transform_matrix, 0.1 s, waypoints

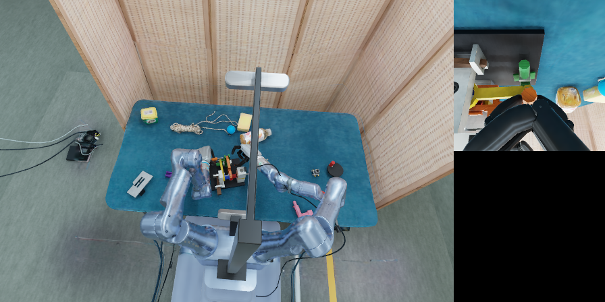R 422 20 141, -26 88 -40, 96 28 -1, 56, tips -36 93 121, -52 135 137, -52 87 95, -55 85 65, -70 83 53. L 440 127 81, 22 -68 -70, 96 28 2, 16, tips 19 102 111, 43 111 135, 38 76 82, 48 74 63, 62 70 51. Camera -155 32 1297, 47 2 -88, 8 -100 2
right matrix: -0.107 0.960 -0.260 0.422 0.385 0.281 0.879 0.020 0.917 -0.006 -0.400 0.141; gripper: 0.056; thumb: -0.036 0.093 0.121; index: -0.052 0.135 0.137; middle: -0.052 0.087 0.095; ring: -0.055 0.085 0.065; little: -0.070 0.083 0.053
left matrix: -0.181 0.960 0.215 0.440 0.678 0.280 -0.680 0.127 -0.713 0.023 -0.701 0.081; gripper: 0.016; thumb: 0.019 0.102 0.111; index: 0.043 0.111 0.135; middle: 0.038 0.076 0.082; ring: 0.048 0.074 0.063; little: 0.062 0.070 0.051

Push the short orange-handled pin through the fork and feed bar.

right matrix: -0.108 0.961 -0.256 0.421 0.387 0.278 0.879 0.021 0.916 -0.004 -0.401 0.141; gripper: 0.061; thumb: -0.035 0.094 0.119; index: -0.052 0.134 0.137
left matrix: -0.167 0.965 0.203 0.443 0.682 0.261 -0.683 0.121 -0.712 0.024 -0.702 0.081; gripper: 0.000
